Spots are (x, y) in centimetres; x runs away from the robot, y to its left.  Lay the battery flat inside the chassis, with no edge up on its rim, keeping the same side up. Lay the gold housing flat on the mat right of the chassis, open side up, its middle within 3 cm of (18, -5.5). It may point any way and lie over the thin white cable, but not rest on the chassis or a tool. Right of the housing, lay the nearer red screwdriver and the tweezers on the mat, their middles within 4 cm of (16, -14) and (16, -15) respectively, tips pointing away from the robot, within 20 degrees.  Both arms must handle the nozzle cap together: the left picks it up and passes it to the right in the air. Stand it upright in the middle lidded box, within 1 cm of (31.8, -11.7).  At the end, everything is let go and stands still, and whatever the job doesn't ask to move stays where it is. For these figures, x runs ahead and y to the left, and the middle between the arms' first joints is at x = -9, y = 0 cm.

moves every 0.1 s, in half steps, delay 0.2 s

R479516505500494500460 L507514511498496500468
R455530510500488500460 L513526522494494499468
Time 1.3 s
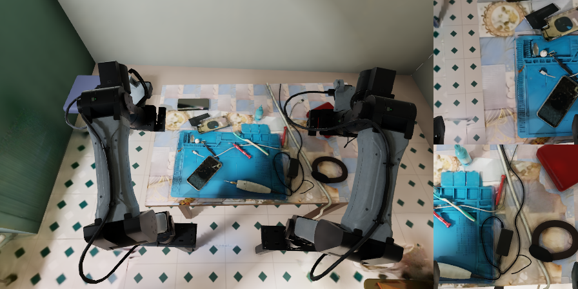C562 R579639341500588548600502496098 L448642347503589545600499494098

R416556517498478498460 L524554544487488499483
R388566523502472498463 L533576562483480498500
R376574530505472497472 L538594575479474499500
R375574537508474498490 L537596580481468498500
R376572543510476500500 L536594584484466500500
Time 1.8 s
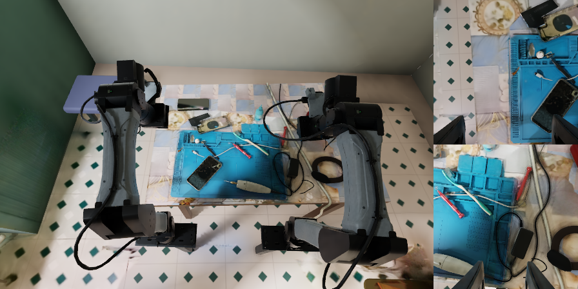C562 R563651343493590543599502512027 L453650354503592538600498497067

R376572549510476500500 L535592582484464500500
R372578552508474500500 L537594582482466500500
R370584552506472501500 L538590584484466500500
R368582551507472503500 L538582586486466501500
R366580549509470502500 L540580583486466501500
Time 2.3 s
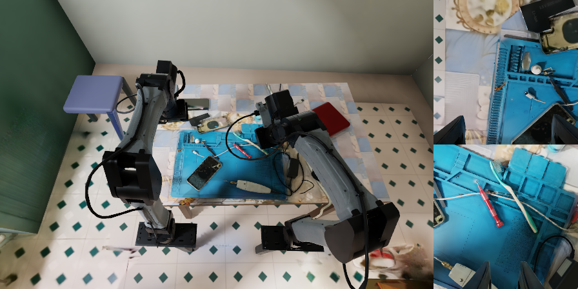C562 R537669348484591539593501536022 L463672369499598522599498512067

R361580548509470502500 L541584581484466500500
R361582546507468503500 L542588577480468501500
R363582546507468503500 L534586558480470501500
R363574548507466505500 L527582539478472501500
R385556545510472506500 L515570511480480503500
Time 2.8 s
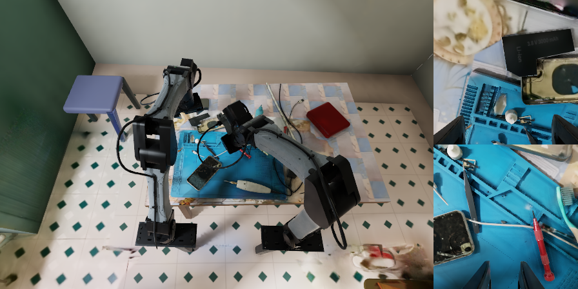C562 R510690354478592532583501556022 L472690389498599513596498529067

R410548539510478508500 L508560500486486501500
R445544527510486506500 L504554489488492503500
R460544523508492506500 L502554489492496502500
R473528516505494505500 L501548487492498502500
R481516506503494503500 L499538486490498502500
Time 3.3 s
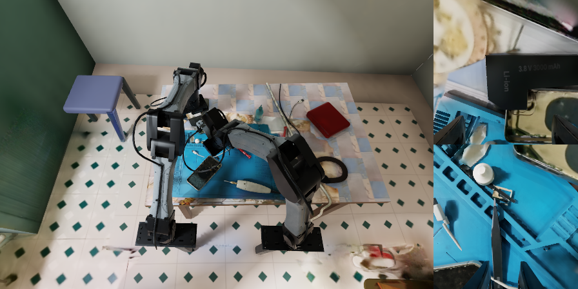C562 R495705360474592530575500566022 L475702394497600508593500538067

R487508499502494502500 L499524488492498502500
R491506496 L499518488492498502500
R492508494 L499518486492498502500
R494508491 L498518484490498502500
R496508491 L498518484490498502500
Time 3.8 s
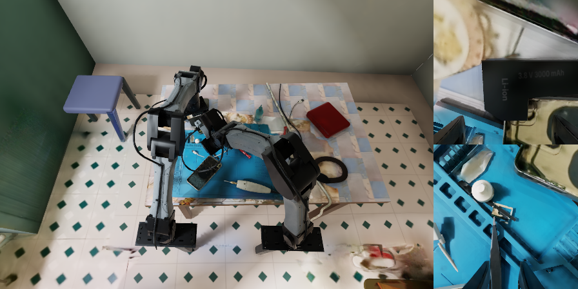C562 R492707363472590533575500566022 L475705395497600508592500538067

R496508493 L499514486492500502500
R499506496 L499508488494500501500
R500504498 L500500492
L499498496
hold
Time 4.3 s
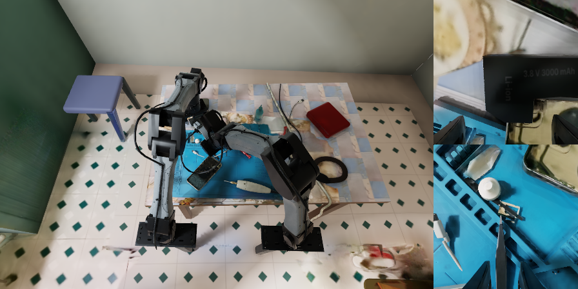C562 R492708362471590532573500568022 L475708393496600505592501539067

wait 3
R496508501 L502506500498502500500
R492514502498498498500 L504516499496504501500
R491520504 L504522499494506501500
R489516507498498498500 L504526499494508501500
R488506511 L504522501496506501500
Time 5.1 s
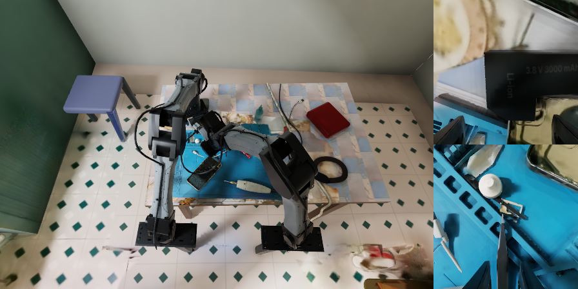C562 R491709361472591531573500568022 L475708392496600503592502539067

R485496516502498502500 L503514505
R483490516 L502508508
R485492516 L502508508500504500500
R489494515 L502508508
R492494512 L502506508
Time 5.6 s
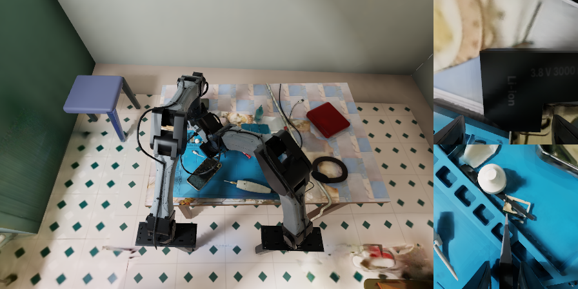C562 R491714361473592528572500569022 L476713391495600499593505537067

R492494510 L502500510
R494494510 L502496510
R494494510 L502496510
R494494510 L501498506
R494494510
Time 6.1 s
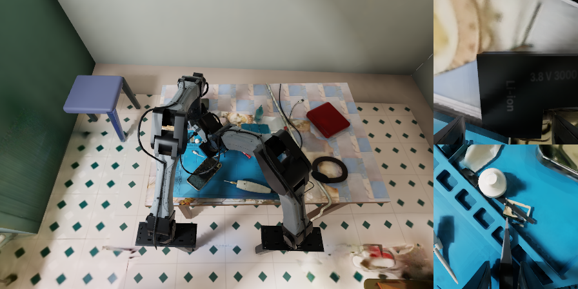C562 R490714361473592528572500569022 L476713391495600499593505537067

R495494507
R497494505
R498494502
R500494502
R500496502
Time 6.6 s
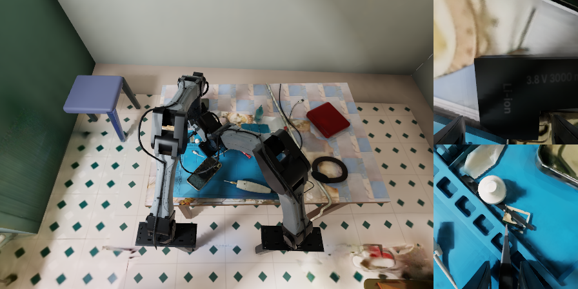C562 R490714362473592529572500569022 L476713392496600499593504536067

R500496502
R500496502
R500496502
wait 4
R500498500500500500477 L500502500500500500463
R500498500500500500477 L500502500500500500463
R500498500500500500492 L500500500500500500481
R502498500500500500492 L500502500500500500488
R502498500500500500492 L500500500500500500488
L500502500500500500488
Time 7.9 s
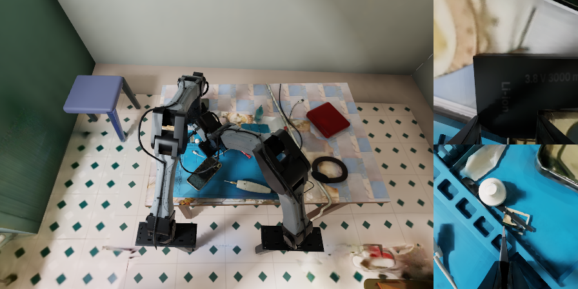C562 R489713363472592529572500569008 L476713392495600499593504536043

R502474500 L500478498
R502452500 L500454498
R530432489498512498492 L506438464500492500490
R561420478498524500492 L512430427500484498490
R606438459498540498492 L519442377498474498490
R640470448493554497492 L526440363505466497490
R664504438488564492492 L532446363511460495490
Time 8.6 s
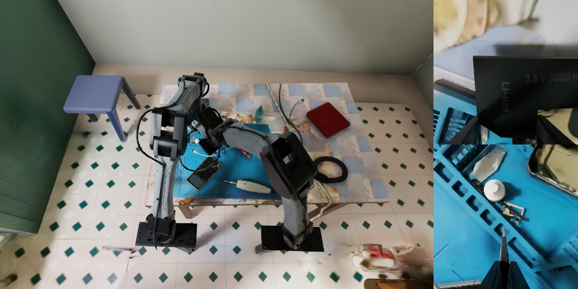C562 R492704361472591530574501567008 L476710384494600494592507538043

R665516440488568492492 L534460369513456493490
R661512441490568494492 L535472373513454493490
R657506444493568495492 L534478369510452491490
R655504444493568495492 L533478367510450491490
R653508441493566495492 L533478365508450492490
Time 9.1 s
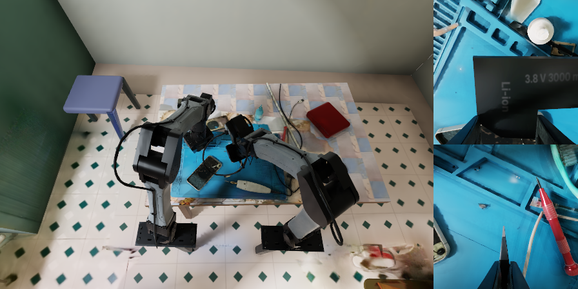C562 R522702350486594533593501536008 L482704353494599491583510555043

R623530447491554496492 L527494385506454492490
R596548453490544494492 L522512407505458493490
R556562467493526495492 L514532445505468493490
R532566480497516497492 L508544472505476495490
R515546494502510498492 L507528494507484494490
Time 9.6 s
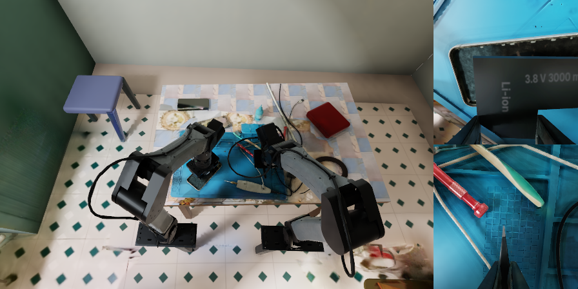C562 R546704341499595532600501502008 L487704327497600492570508571043

R511528502502508498492 L507512505507490494490
R509514502502508498492 L507502505505494495490
R510512498500506498492 L504500499503496495490
R511514493500506498492 L501500496
R513514493497506497492 L499500494
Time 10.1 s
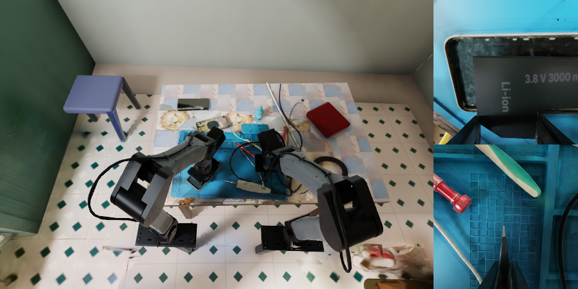C562 R547710340500595532600501500008 L488708326499600494565506576043

R512514491497506497492 L499498494
R509510494 L499496496
R505506495 L500494498
R503504497 L500496500
hold
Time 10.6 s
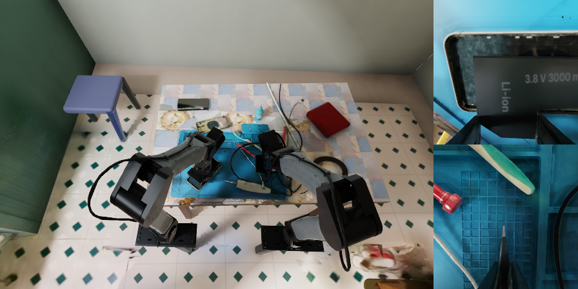C562 R548711340501595531600499497008 L488709325500600493564505576043

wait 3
R500504498 L498508500498498500490
R500508498 L498514502
R500512498 L498518500
R500512500 L498520500
R498510500 L496520501497498503507
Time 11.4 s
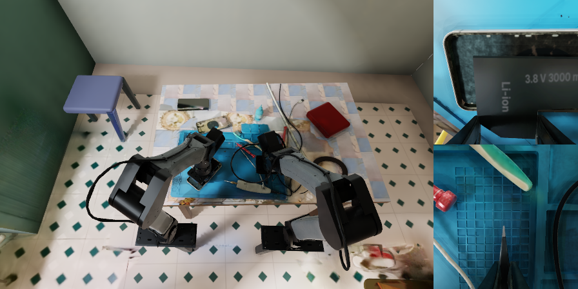C562 R549712339502595531600499497008 L488709325501600494564504577043

R498508502 L497518503
R498506502 L493516506
R498504502 L491514506
L487512507
L487512507
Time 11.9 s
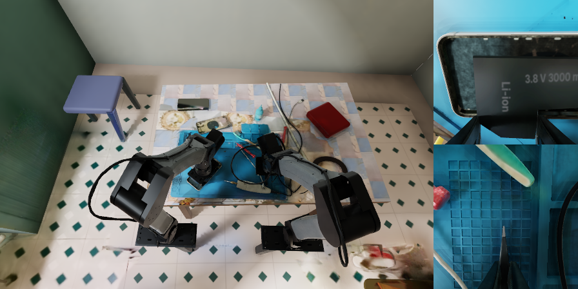C562 R549714339502595531600499497008 L488711326501600494564504577043

L485512507
L485512507
L487510507
L491508504
L494508501
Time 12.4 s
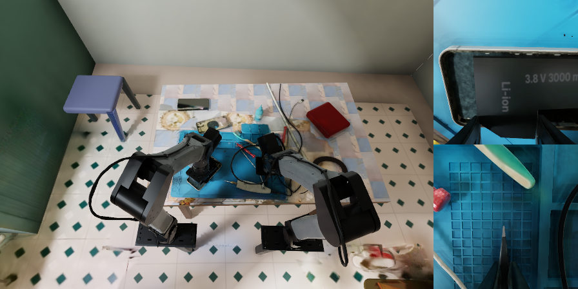C562 R549714339502595531600499497008 L486711327501600494562504578043

L494508501
L494508501
L494508501
L496508501
L497506503
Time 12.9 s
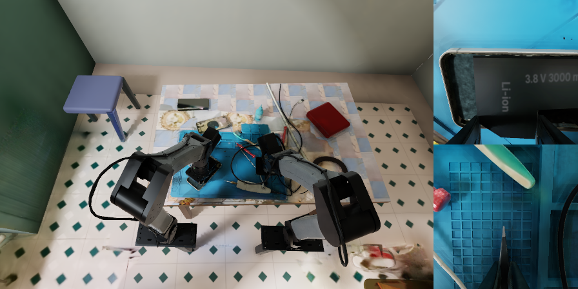C562 R549714339502595531600499497008 L486711327501600494562504578043

L497502503
hold
hold
hold
hold
